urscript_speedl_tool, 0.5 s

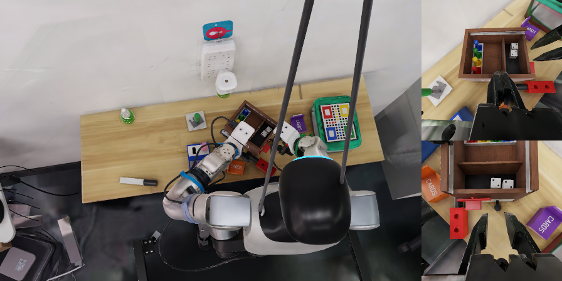R 220 1170 317, -44 85 29, 61 4 79, 26. L 106 1134 326, 46 68 57, 78 0 -63, 0. Camera 1220, 0 96 27, 100 0 0

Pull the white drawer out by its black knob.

speedl(in_tool([0.001, -0.001, -0.001, 0.00, 0.00, -0.01]), a=5) # right
rq_move(169) # right
speedl(in_tool([0.000, 0.000, 0.000, 0.00, 0.00, 0.00]), a=5) # left
rq_move(255) # left
